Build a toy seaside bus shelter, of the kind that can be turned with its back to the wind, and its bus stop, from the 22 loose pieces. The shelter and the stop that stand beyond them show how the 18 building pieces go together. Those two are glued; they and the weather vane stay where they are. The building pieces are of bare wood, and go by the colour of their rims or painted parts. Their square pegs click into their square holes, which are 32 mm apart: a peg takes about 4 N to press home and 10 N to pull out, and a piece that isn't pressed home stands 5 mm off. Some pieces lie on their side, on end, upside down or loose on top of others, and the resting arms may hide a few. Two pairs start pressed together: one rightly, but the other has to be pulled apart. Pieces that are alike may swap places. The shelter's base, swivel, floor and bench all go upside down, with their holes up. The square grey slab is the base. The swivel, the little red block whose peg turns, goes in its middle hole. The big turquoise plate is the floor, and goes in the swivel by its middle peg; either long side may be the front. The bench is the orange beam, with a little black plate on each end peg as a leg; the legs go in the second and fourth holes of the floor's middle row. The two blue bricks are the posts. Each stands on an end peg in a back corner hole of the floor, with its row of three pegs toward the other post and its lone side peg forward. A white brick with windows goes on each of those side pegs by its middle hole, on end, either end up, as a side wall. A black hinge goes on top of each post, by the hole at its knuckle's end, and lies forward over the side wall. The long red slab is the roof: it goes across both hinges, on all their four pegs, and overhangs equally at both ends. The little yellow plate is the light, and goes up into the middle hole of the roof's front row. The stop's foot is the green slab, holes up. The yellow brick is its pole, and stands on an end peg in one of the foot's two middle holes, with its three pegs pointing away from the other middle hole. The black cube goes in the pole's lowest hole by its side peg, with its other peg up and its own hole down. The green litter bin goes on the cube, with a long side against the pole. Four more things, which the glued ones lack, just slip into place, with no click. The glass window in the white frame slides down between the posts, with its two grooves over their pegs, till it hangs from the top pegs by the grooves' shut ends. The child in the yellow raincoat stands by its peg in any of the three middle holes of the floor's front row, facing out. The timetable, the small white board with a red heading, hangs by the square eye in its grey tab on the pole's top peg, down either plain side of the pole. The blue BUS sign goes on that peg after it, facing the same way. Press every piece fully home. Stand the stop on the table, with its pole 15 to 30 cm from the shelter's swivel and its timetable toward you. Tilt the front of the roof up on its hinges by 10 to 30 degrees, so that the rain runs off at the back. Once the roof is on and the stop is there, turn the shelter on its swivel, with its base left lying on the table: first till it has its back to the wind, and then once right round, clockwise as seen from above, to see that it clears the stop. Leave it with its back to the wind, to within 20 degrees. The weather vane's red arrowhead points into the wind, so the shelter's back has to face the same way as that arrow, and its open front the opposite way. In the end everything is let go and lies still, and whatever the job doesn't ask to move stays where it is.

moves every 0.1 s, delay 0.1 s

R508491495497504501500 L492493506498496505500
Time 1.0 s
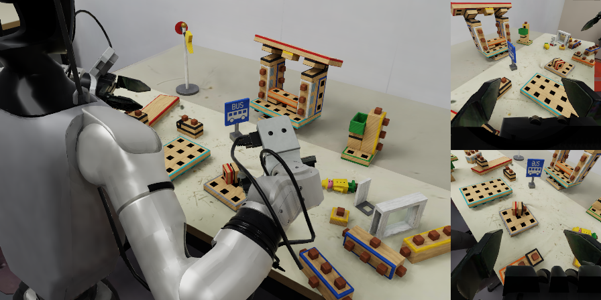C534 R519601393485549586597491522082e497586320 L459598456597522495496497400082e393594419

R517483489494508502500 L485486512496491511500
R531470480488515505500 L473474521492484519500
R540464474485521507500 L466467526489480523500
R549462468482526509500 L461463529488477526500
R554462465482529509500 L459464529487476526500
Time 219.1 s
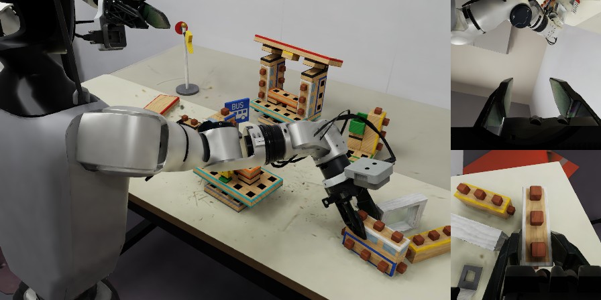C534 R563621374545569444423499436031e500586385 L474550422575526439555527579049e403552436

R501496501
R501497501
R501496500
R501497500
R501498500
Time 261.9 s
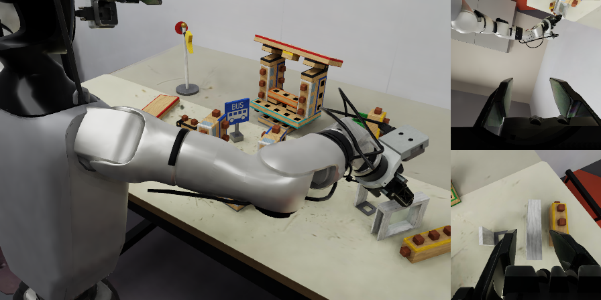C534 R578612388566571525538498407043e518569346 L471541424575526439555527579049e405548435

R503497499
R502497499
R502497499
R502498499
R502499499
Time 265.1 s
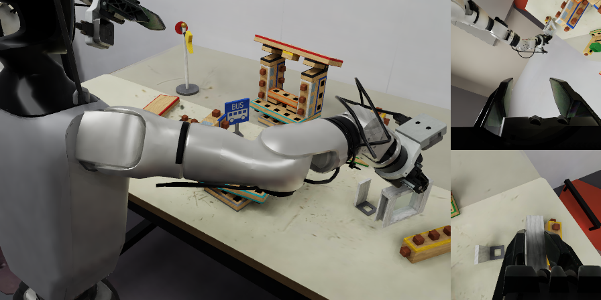C534 R584606391567568530546495411021e519566353 L473552424580529447530556577049e402550435

R445457533502457501490 L508546486461479528500
R442458533503455501490 L508546488460478528500
R441458532503453500490 L508547489460478529500
R440461530502452500490 L508547490460477529500
R439466528501451499490 L507546490462478528500
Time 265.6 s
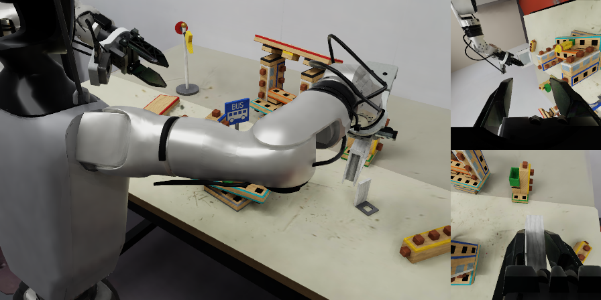C534 R560588404531568567591500458021e517556343 L476572419581538455477590536049e398554434

R440469526501451499490 L507545491463478528500
R440474525501451499490 L506540492468481524500
R440478526502451499490 L504535493472483522500e508516506
R442485523502452499490 L502528494479487517500e506514505
R443487523503451499490 L503518495484490512500
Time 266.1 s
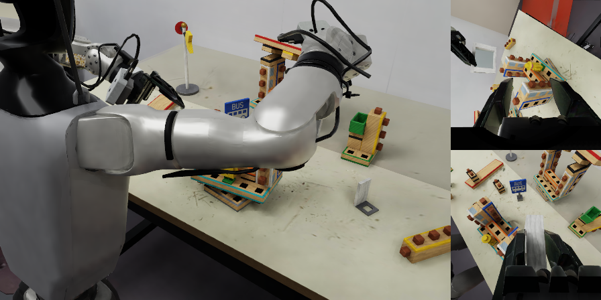C534 R532577417474566570594502533021e518554350 L479590416577548458441578482049e401558436

R449492520503455499490e501508540 L502507497492495506500
R455494518504460499490 L500504498495498503500
R467499514504470499490 L498502498497499502500
R475503511504477499490 L499501498
R487510506503488499490 L499501498
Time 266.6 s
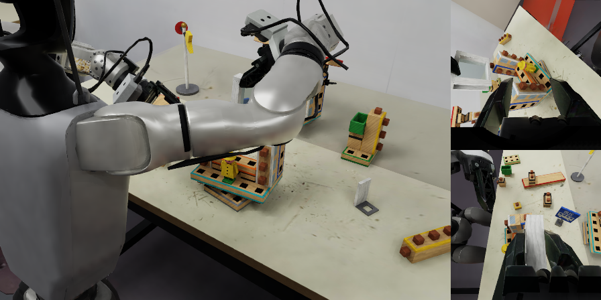C534 R510577426437565543557501582021e518558366 L480593415576550459437572471049e403560437

R494514503503495499490 L499501498
R499509501 L499501498
R499501502503499500490
R499497502
R499497502
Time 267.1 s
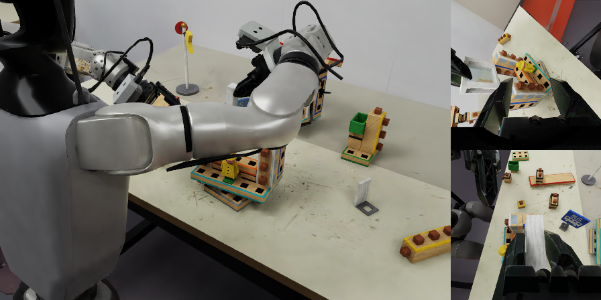C534 R508582427434565538550500586021e518560368 L480593415576550458436571470049e403561437

R499497502
R499497502
R499497501
R499498501
hold
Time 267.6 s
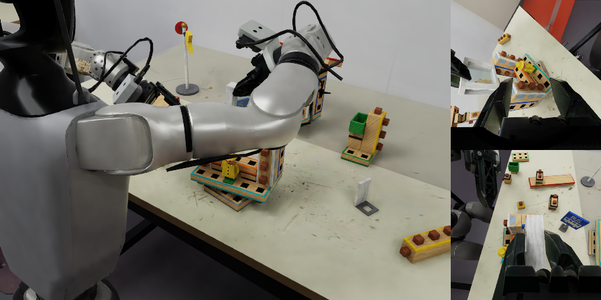C534 R508581427434564539550499587021e518560368 L480593415576550458436571469049e403561437

hold
R494499501500497498490
R488499503500494495490
R489499502498495492490
R495499502496498490490
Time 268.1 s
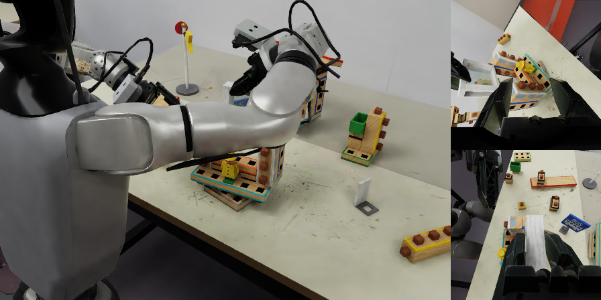C534 R506581427434565537548498588021e518560369 L480593415576550458436571469049e403561437

R499501500496500492490
R500503500497500495490
R499504500e500492499
R500503501e500491498
R498502500
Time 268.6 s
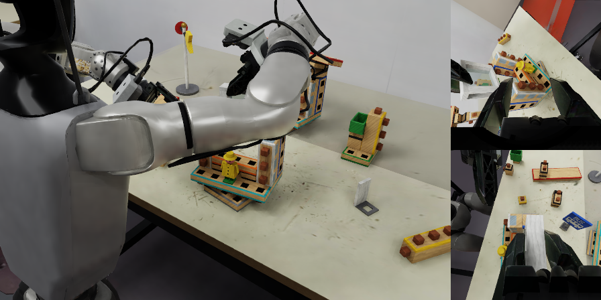C534 R505582428440573533546498589021e517558370 L480593415576550458436571469049e403561437

R499503500
R498500501
R497499502
R497499501
R497499501
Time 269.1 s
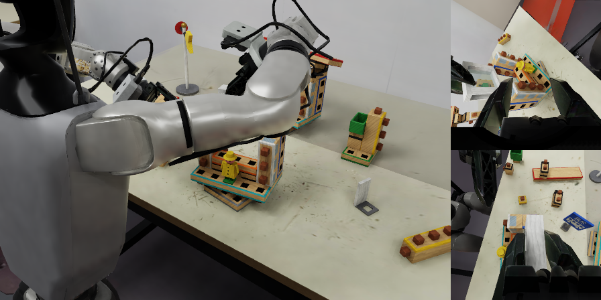C534 R504583428440573533546498589021e517557369 L480593415576550458436571469049e403561437

R498499501
R499500500501500501490
R501500500502500503490e500496497
R502500499503500504490e501497496
R503500498503500505490
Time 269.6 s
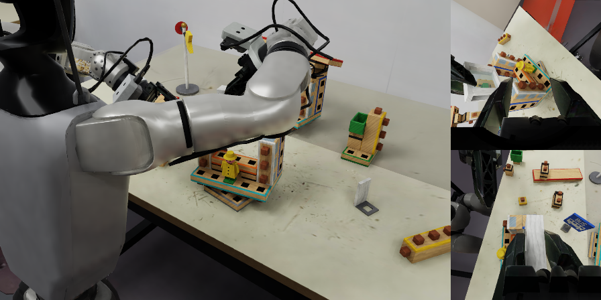C534 R504583428438571533546498589021e517557369 L480593415576550458436571469049e403561437

R504499498504500505490
R503499499502500503490
R502498500
R501498500
R500498500
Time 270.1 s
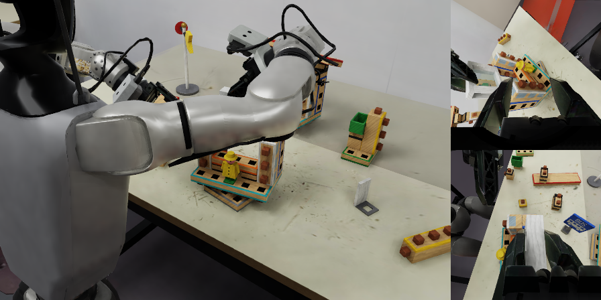C534 R505584428435568535546497589021e518557368 L480593415576550458436571469049e403561437

R500498500
R500498500
R500498500
R500498500
R500498500
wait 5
R500500500501499500490
R500500500501497501490
R500501500501497501490
R500503500
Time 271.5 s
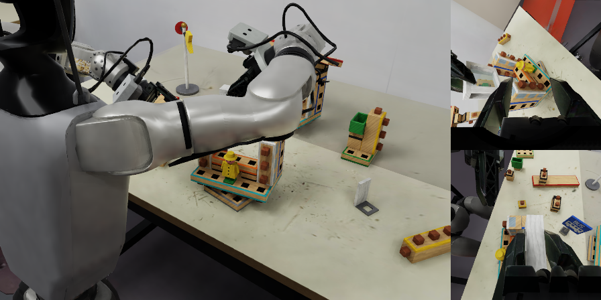C534 R505583428435567536545495589021e518557368 L480593415576550458436571469049e403561437

R499505499
R499505499
R499506499
R499506499
R498507499e499497501
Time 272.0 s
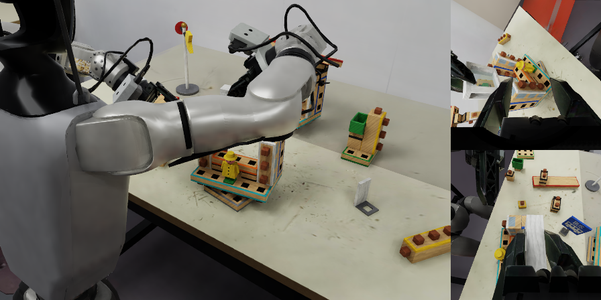C534 R505583428434566536544495590021e517557368 L480593415576550458436571469049e403561437

R498508499e499497501
R499507499
R499505499
R500503499
R500502499
